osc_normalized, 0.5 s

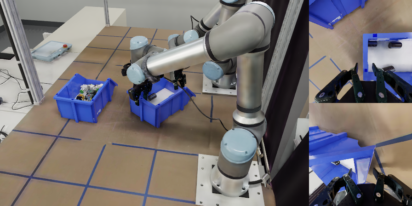R 254 -201 43, -22 69 -69, -46 -70 -55, 74. L 421 52 124, 0 0 -100, -56 -83 0, 51. Camera 177 1078 901, 14 -79 -60, -98 -17 0

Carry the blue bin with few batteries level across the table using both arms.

[0.001, 0.011, -0.014, -0.001, 0.004, 0.002, -0.31, 0.000, 0.001, -0.022, -0.003, 0.001, -0.004, 0.29]
